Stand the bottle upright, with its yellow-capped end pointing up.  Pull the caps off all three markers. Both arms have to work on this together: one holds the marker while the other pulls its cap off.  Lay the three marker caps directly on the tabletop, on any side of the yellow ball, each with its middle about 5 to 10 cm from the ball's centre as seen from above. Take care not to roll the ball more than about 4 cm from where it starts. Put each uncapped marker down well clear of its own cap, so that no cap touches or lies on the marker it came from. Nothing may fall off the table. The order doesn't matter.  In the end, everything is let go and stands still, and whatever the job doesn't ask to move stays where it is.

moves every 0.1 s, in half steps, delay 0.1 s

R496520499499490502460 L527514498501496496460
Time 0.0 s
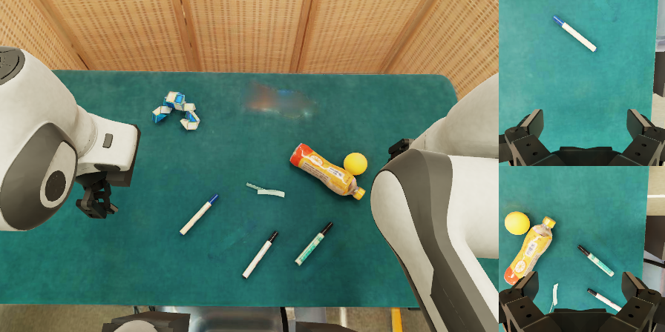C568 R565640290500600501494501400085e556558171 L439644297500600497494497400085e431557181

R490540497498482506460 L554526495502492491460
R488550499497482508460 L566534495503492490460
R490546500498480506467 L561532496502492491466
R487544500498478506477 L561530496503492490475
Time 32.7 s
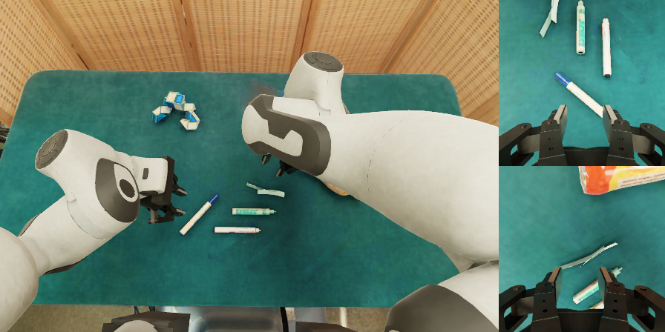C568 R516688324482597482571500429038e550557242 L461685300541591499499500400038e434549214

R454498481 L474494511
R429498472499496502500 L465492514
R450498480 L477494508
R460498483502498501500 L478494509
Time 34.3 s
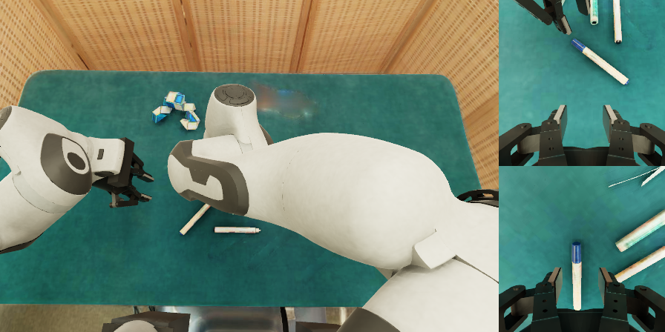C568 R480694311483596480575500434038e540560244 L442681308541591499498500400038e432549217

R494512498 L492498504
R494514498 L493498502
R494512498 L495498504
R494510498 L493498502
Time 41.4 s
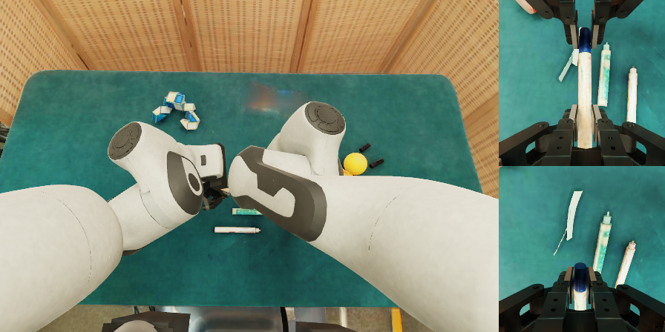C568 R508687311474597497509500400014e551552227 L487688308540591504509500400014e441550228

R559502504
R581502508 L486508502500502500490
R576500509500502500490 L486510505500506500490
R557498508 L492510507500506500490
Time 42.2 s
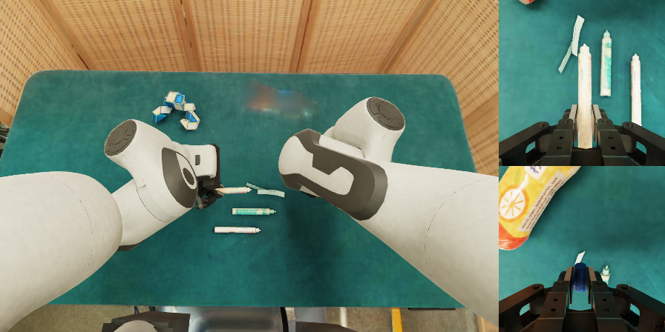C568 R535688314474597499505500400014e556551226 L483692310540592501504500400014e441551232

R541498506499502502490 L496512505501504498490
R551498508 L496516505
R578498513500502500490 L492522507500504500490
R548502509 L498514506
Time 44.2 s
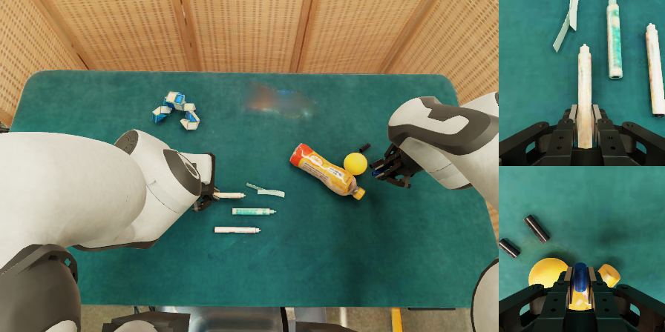C568 R590694322475597502490499401014e566556239 L479707311540592500499500400014e444556248

R507528508502506501490 L506506502
R495536506502508501490 L504506501
R503550502500508500490 L503508500
R503540502500506500490 L503506502
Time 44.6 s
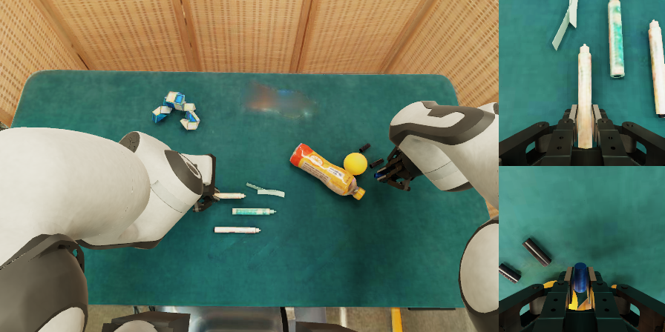C568 R593702323475597504484500401014e568559246 L479709311540592500499500400014e445557250

R501520506502506501490 L505502504
R499516504 L504504501
R499520502502504501490 L504506501
R502520501 L504504501
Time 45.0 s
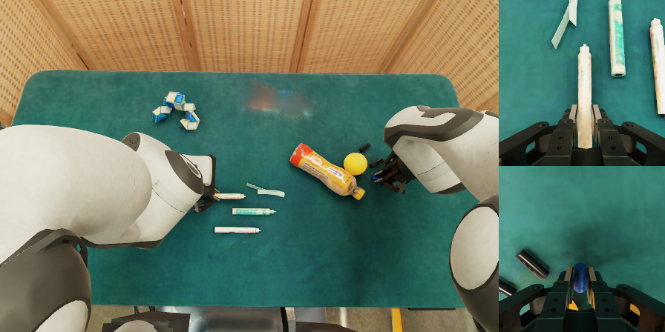C568 R593707323475597505480500402014e568562250 L479709311540592500499500400014e445558251

R500516503 L505502504
R500516503500502500490 L504502501
R499518504500504500490 L504504501
R498512503500502500518 L504504501500502500524
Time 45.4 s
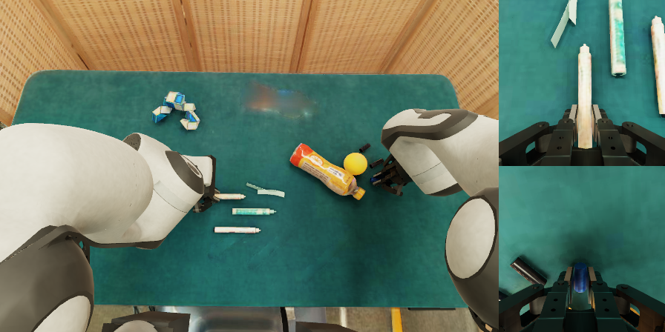C568 R593710323475597505479500402014e569563252 L479710311540592500499500400014e445558251

R499506502500500503518 L503504502500502500524
R500502503500500503518 L503502502500500500523
R500502503502500501509 L503500502500500500515
R499504502 L504500501500500500506
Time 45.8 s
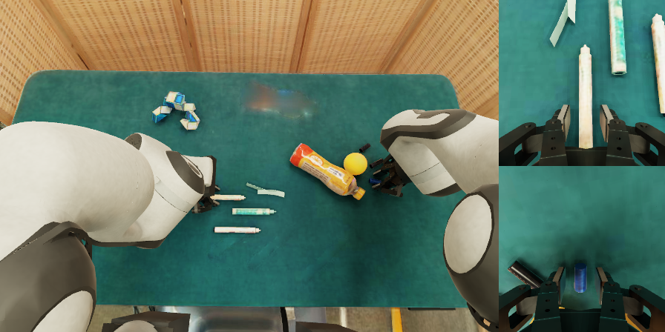C568 R593711323475597505478500402032e569564253 L479711311540592499498500400035e445558252

R497504500 L504500501
L504500501
L504500501
L504500501
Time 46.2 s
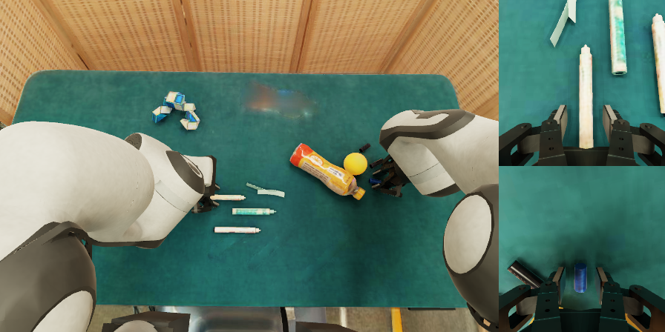C568 R593711323475597506478500402032e569564253 L479711311540592499498500400038e445558252

hold
hold
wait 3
R500458500 L500466500
R502416501 L498430499
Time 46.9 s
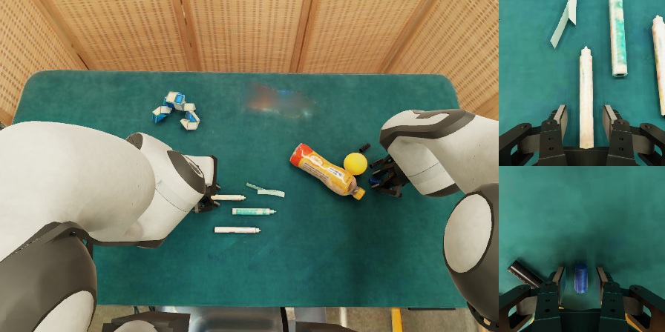C568 R593710323475597506478500402032e569563251 L480710312540592499498500400038e445558250

R485386496499506504500 L481404496
R470392493499512504500 L460410493
R448438493501518506540 L442440497
R434470495502522507540 L438460499
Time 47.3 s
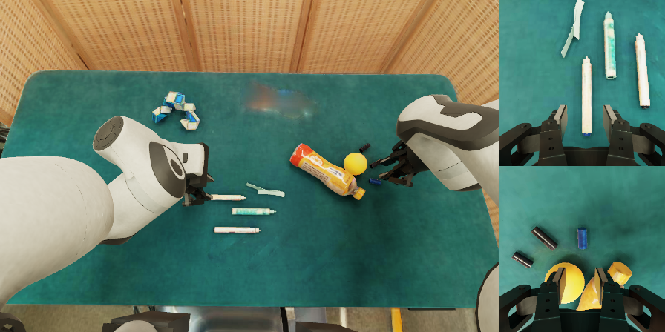C568 R589690324473596509472501404033e567555237 L475693312540592500499501400038e440552235

R438492493501522508540 L444476495
R441494498504522508540 L444476495
R443492500504522508531 L445476496
R447498498504520508521 L445482496
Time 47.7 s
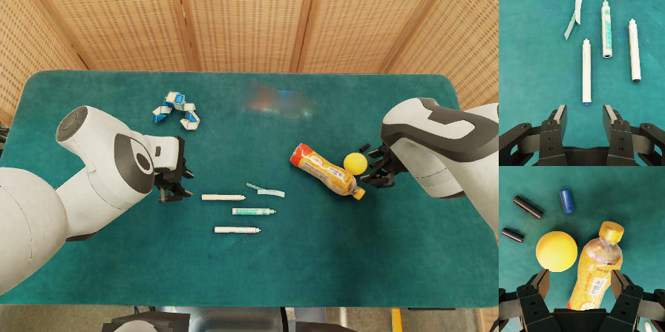C568 R576687324469594516456500410068e564553231 L463687312540592500499500400038e436550228

R464500498502514504512 L465488496
R473498500502510504500 L475490496
R474498498502510504500 L477490498
R472498497502510504500 L472490497
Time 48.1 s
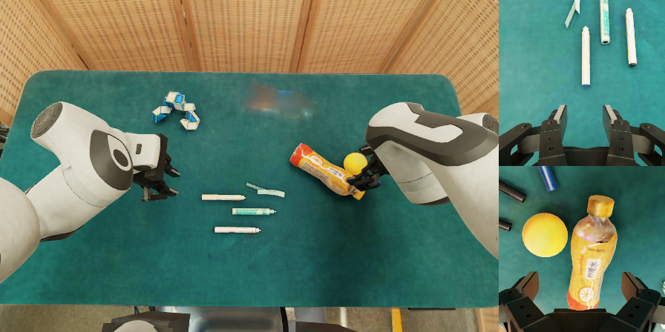C568 R570687324467592520448500414085e562552229 L456685312540592499498500400038e434550225

R477498498502508501500 L478492499
R481496498502506501500 L484494498
R484498498502506501500 L487494498
R485498496500506503500 L485494496
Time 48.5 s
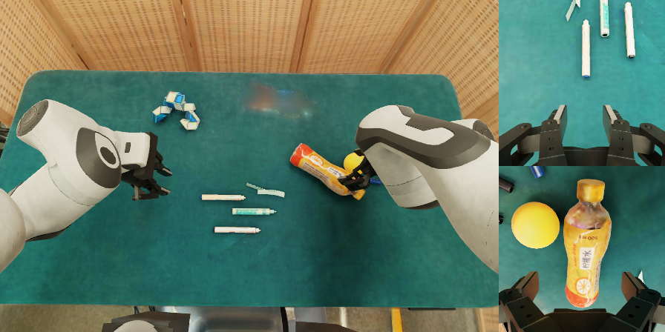C568 R564686324467591524443500418085e561552228 L451684312540592499499500400038e433549223

R484498498500506503500 L487492498
R486498499 L487494498
R491500498 L491496498
R497500498 L497498498
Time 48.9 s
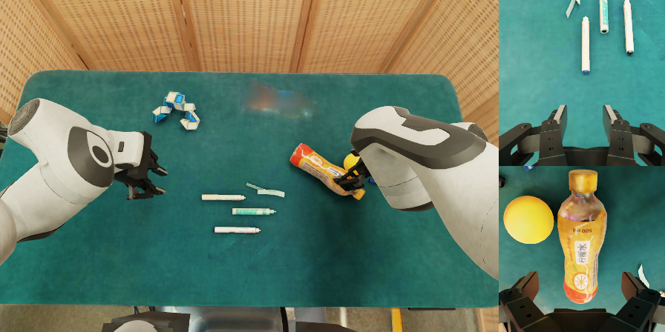C568 R562686324466591525441500420085e561552227 L449683312540592499499500400038e433549223

hold
hold
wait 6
R490526507
R479554514
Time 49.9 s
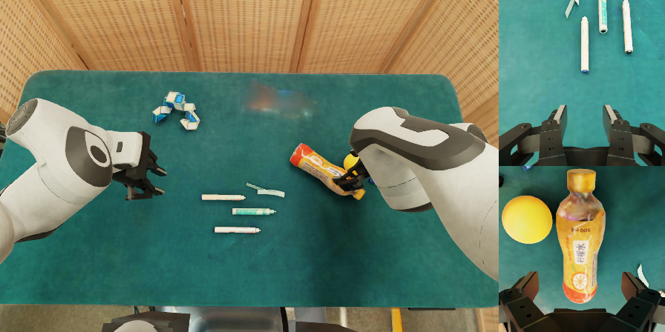C568 R562686324466591525440500420085e561551227 L448683312540592499498500400038e433549222

R477568520
R478564523
R479556524
R482546517
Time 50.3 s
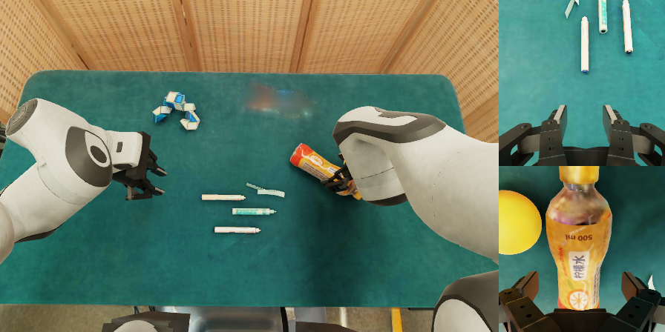C568 R557698326466591524440500420085e558556239 L448683312540592499498500400038e433549222

R486538515
R489528514
R493522510502500501460
R496516505500500500460
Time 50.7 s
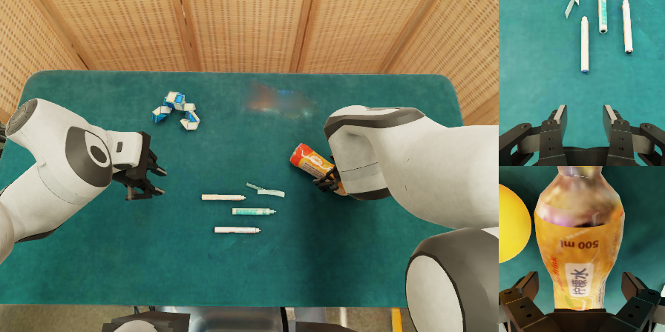C568 R554707329466591525440500420083e557560248 L448683312540592499498500400038e433549222

R499500504502500501460
R498498503502500501460
R499500502500500500460
R499502502500500500460
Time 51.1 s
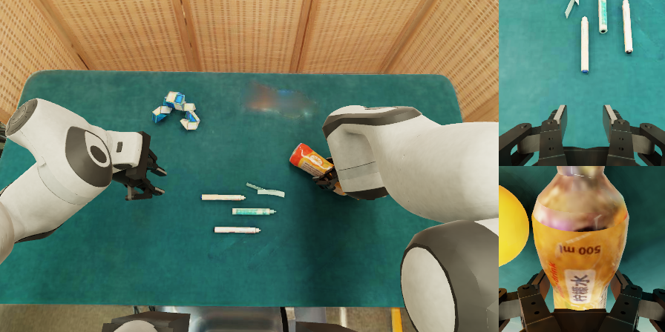C568 R554708330466591525440500420062e557561250 L448683312540592499498500400038e433549222

R499502502500500500460
R500502500500500500460
R499470502496498492490
R499440502492498487490
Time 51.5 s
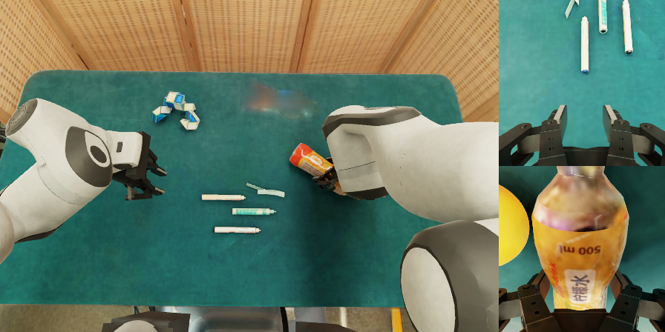C568 R554707330467591525440500420062e557560249 L448683312540592499498500400038e433549222

R493436502486496475490
R496462495481494468490
R501484498479494462490
R500472503480494463490
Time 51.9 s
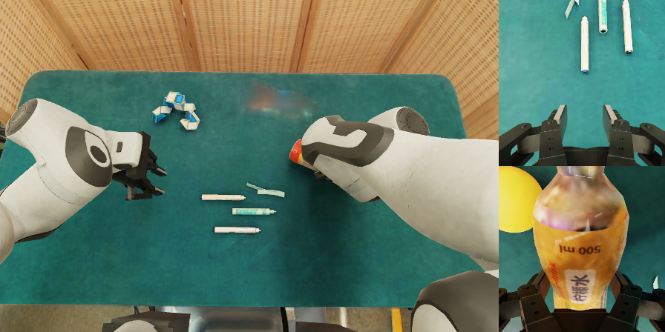C568 R553697330483597516444503418062e555556240 L448683312540592499498500400038e433549222

R500466503480494463490
R505470504480494460490
R504482505482494461490
R502492504482494464490
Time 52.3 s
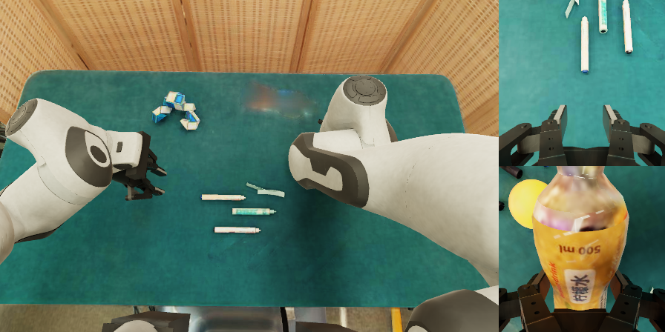C568 R552691330508600502449506414062e552556239 L448683312540592499498500400038e433549222

R502496504482494464490
R502492507482494464490
R501490508484494465490
R501492508484496465490
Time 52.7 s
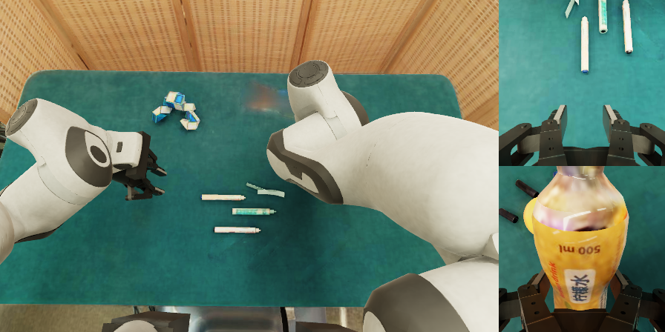C568 R552690330531595492455507411062e547558242 L448683312540592499498500400038e433549222

R501494506482496464490
R498492506482494464490
R497490508482494467490
R501490506482494467490
